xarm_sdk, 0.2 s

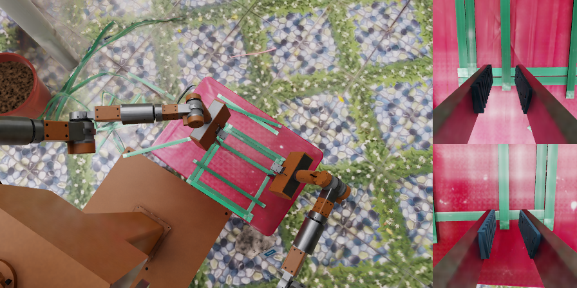R 476 -318 38, 0 33 -94, 100 0 -1, 28. L 476 -81 46, 0 -35 -94, -100 1 0, 27. Camera 241 -193 1164, 18 10 -98, 53 -85 2
right.set_servo_cartesian([476.0, -317.7, 37.5, -179.6, -19.6, 89.7])
right.set_gripper_position(270)
left.set_servo_cartesian([475.8, -80.9, 45.6, -179.9, -20.2, -90.6])
left.set_gripper_position(264)

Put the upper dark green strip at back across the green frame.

right.set_servo_cartesian([498.0, -294.5, 59.9, -180.1, -20.2, 89.9])
left.set_servo_cartesian([475.7, -50.6, 62.8, -180.4, -20.2, -90.1])
left.set_gripper_position(265)
